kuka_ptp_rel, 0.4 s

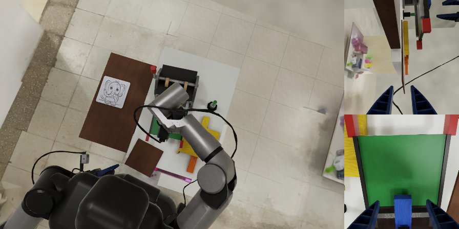R joints -120 -42 91 -81 65 -80 -38, 402 -25 139, 1 0 -100, -20 98 0, 60. L joints 60 25 -12 -114 -36 -58 -30, 114 110 2, 74 -67 0, 0 0 100, 22. Camera 228 -119 1245, 16 8 -98, 41 -91 0

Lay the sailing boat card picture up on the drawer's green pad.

R: PTP_REL {A1 0.02, A2 -0.01, A3 0.06, A4 -0.04, A5 -0.02, A6 0.02, A7 0.02}
R: GRIP(60.0)
L: PTP_REL {A1 -1.69, A2 -0.37, A3 -1.80, A4 -1.47, A5 -1.70, A6 3.16, A7 -1.13}
L: GRIP(21.6)
